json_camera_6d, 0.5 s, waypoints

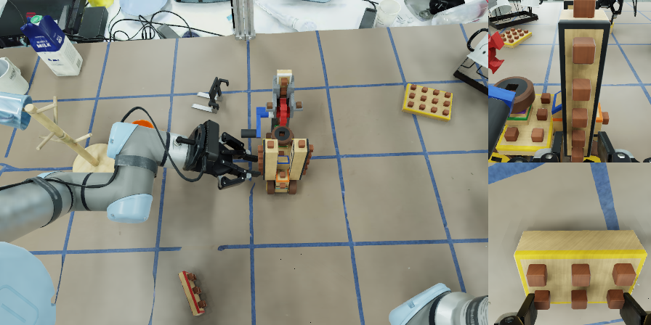R 628 130 744, -43 22 87, -32 87 -38, 77. L 25 9 751, 89 17 42, 2 91 -41, 36. Camera 802, -5 -42 -91
{"right": {"position": [0.628, 0.130, 0.744], "rotation": [0.842, 0.442, 0.308, -0.318, 0.869, -0.378], "gripper": 0.077}, "left": {"position": [0.025, 0.009, 0.751], "rotation": [0.454, -0.379, -0.807, 0.022, 0.910, -0.414], "gripper": 0.036}}

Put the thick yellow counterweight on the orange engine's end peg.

{"right": {"position": [0.629, 0.127, 0.738], "rotation": [0.842, 0.442, 0.308, -0.318, 0.869, -0.378], "gripper": 0.037}, "left": {"position": [0.025, 0.009, 0.751], "rotation": [0.454, -0.379, -0.807, 0.022, 0.910, -0.415], "gripper": 0.036}}
